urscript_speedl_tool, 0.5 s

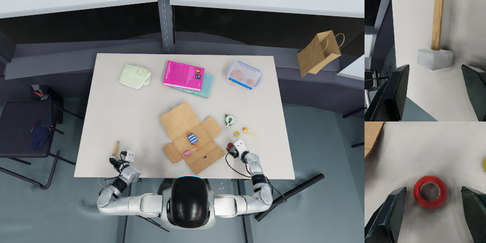R 291 1067 230, -42 68 60, 82 0 57, 53. L -346 1045 145, -71 53 46, 57 82 -7, 53. Camera 1079, 1 94 33, 100 -1 0

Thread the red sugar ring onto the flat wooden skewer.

speedl(in_tool([0.001, 0.000, 0.001, 0.00, 0.00, 0.00]), a=5) # right
rq_move(89) # right
speedl(in_tool([0.010, -0.038, -0.007, -0.42, 0.09, -0.26]), a=5) # left
rq_move(89) # left
